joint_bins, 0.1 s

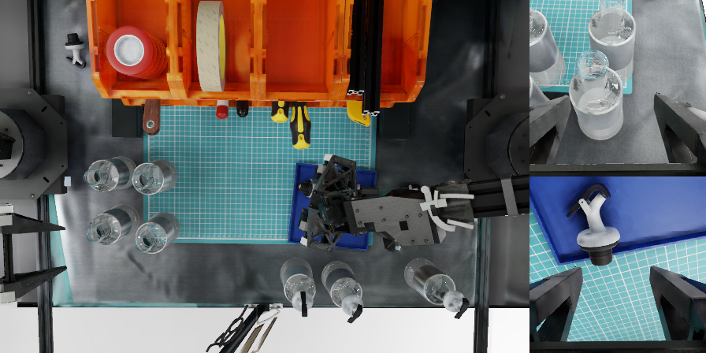R joints 14 10 25 -2 45 -149, -91 -85 79, -2 18 -98, -96 26 7, 46. L joints -100 -27 60 57 80 -125, -163 326 177, 1 -84 -55, -100 -2 2, 56. Camera -1 4 866, -7 0 -100, 1 -100 0

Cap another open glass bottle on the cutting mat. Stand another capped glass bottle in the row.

128 129 126 126 131 127 213 124 127 130 126 130 125 255
